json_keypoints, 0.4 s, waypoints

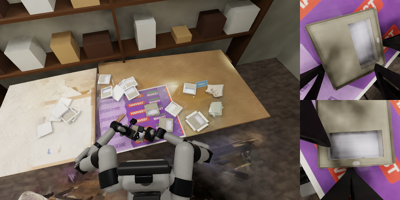R 346 23 13, 16 48 -86, 95 -32 0, 0. L 352 114 33, 10 -37 -93, -53 -81 26, 90. Camera -104 -33 1212, 55 1 -83, -2 -100 -3
{"right": {"points": [326.9, -34.1, 117.1, 336.6, 26.3, 13.4, 355.6, 20.0, 13.4]}, "left": {"points": [340.1, 158.0, 143.7, 322.6, 69.7, 47.1, 381.0, 158.3, 18.2]}}

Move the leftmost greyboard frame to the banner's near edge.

{"right": {"points": [321.9, -37.1, 121.1, 332.4, 25.5, 18.8, 351.5, 19.4, 19.0]}, "left": {"points": [339.6, 162.9, 142.5, 320.6, 71.9, 49.0, 378.9, 158.3, 16.8]}}
